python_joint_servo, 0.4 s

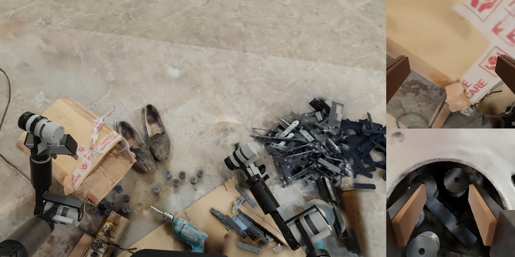R joints 144 -95 -131 -47 -8 98 93, 595 -309 70, 26 -54 -80, -90 -44 0, 37. L joints -127 -90 101 -111 -13 146 -21, 491 470 335, 2 -2 -100, 2 -100 2, 74. Camera 79 -25 1445, 45 2 -89, 7 -100 1
right.servo_j([2.507, -1.665, -2.282, -0.818, -0.140, 1.703, 1.627])
right.gripper.move(0.037)
left.servo_j([-2.222, -1.570, 1.767, -1.941, -0.236, 2.544, -0.372])
left.gripper.move(0.074)

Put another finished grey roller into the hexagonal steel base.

right.servo_j([2.525, -1.721, -2.294, -0.970, -0.155, 1.878, 1.582])
